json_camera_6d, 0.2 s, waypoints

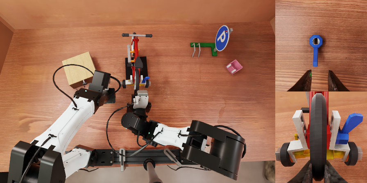R -3 3 710, -9 -83 55, 99 -2 13, 15. L -145 18 751, 4 -3 100, 100 -6 -4, 22. Camera 786, -2 -32 -95
{"right": {"position": [-0.003, 0.003, 0.710], "rotation": [0.101, -0.552, -0.828, 0.991, -0.016, 0.131], "gripper": 0.015}, "left": {"position": [-0.145, 0.018, 0.751], "rotation": [-0.056, -0.998, -0.024, 0.998, -0.055, -0.037], "gripper": 0.022}}

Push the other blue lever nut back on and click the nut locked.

{"right": {"position": [-0.003, 0.003, 0.710], "rotation": [0.099, -0.552, -0.828, 0.992, -0.016, 0.129], "gripper": 0.008}, "left": {"position": [-0.151, 0.022, 0.751], "rotation": [-0.047, -0.999, -0.025, 0.999, -0.047, -0.010], "gripper": 0.022}}
